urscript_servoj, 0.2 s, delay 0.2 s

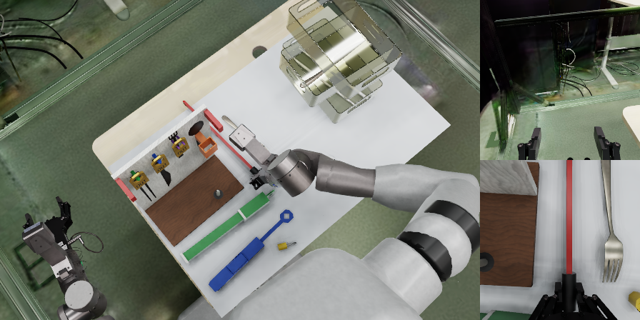R joints -1 42 -35 -106 76 46 -49, 337 -220 20, 34 3 -94, 7 -100 -1, 18. L joints -2 14 10 -77 -11 3 -1, 577 246 120, 95 -13 -27, -14 -99 -3, 70. Camera 109 34 1206, 23 -20 -95, -64 -77 0
servoj([-0.0219, 0.7296, -0.6170, -1.8514, 1.3334, 0.8028, -0.8619]) # right
rq_move(191) # right
servoj([-0.0367, 0.2384, 0.1726, -1.3426, -0.1971, 0.0555, -0.0206]) # left
rq_move(0) # left

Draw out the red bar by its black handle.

servoj([-0.0166, 0.7214, -0.6310, -1.8297, 1.3147, 0.7916, -0.8447]) # right
rq_move(255) # right
